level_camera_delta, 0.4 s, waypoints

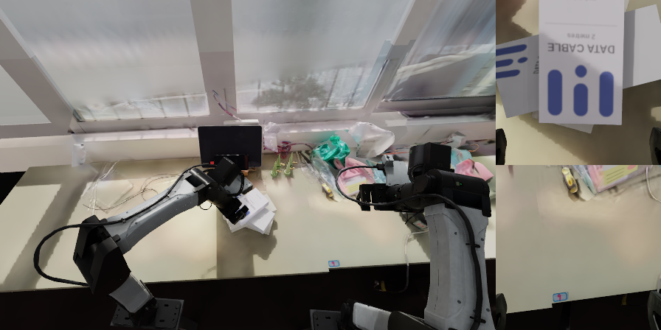R 362 520 314, 4 89 46, 100 -2 -5, 98. L -51 662 375, 30 92 26, 66 -1 -75, 98. Camera 836, 0 76 65, 100 0 0

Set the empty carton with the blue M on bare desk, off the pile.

L501540495498503503500
